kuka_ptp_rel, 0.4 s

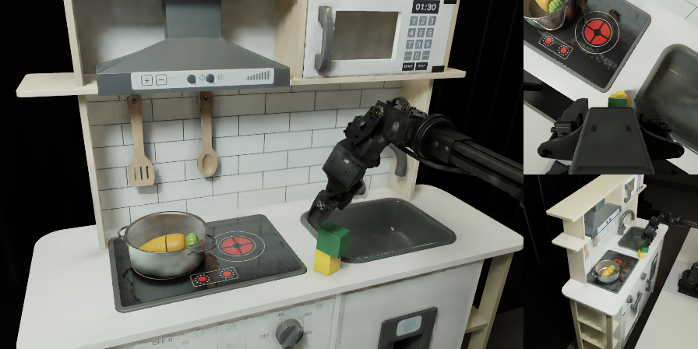R joints -4 -20 18 12 70 -34, 268 12 171, 38 19 -90, 48 -88 1, 50. Camera -185 330 451, 83 -39 -39, -41 -91 3

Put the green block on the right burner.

PTP_REL {A1 -2.40, A2 -1.48, A3 0.61, A4 -0.39, A5 1.33, A6 0.56}
GRIP(50.7)
